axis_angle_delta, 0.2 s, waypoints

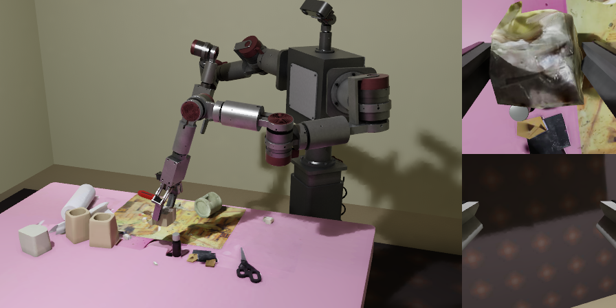R 312 -465 144, 30 1 -95, 65 -74 20, 82. L 619 243 121, 25 -15 -96, -70 -71 -7, 63. Camera 946 1736 869, -33 -88 -34, -94 35 0

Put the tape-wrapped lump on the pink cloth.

right position: 0.1 0.0 0.0
left position: -2.0 2.6 0.6; rotation: 0.07 -0.10 -0.99 14.2; gripper: 5.6
